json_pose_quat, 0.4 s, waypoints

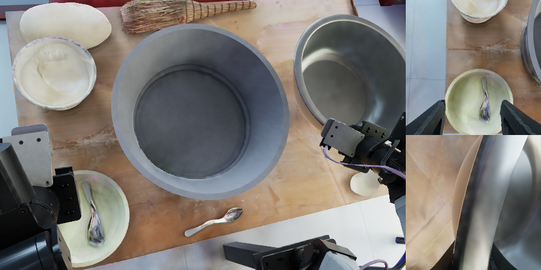R 269 -352 152, 54 -15 -82, 73 -41 56, 17. L 262 271 283, 47 -1 -88, 0 -100 1, 46. Camera 177 180 854, 19 -27 -94, -20 -95 23
{"right": {"position": [0.269, -0.352, 0.152], "rotation": [0.218, 0.814, 0.499, 0.201], "gripper": 0.017}, "left": {"position": [0.262, 0.271, 0.283], "rotation": [0.007, 0.970, 0.003, 0.244], "gripper": 0.046}}

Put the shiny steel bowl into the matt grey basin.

{"right": {"position": [0.275, -0.354, 0.155], "rotation": [0.232, 0.807, 0.501, 0.212], "gripper": 0.000}, "left": {"rotation": [0.006, 0.970, 0.004, 0.244], "gripper": 0.047}}
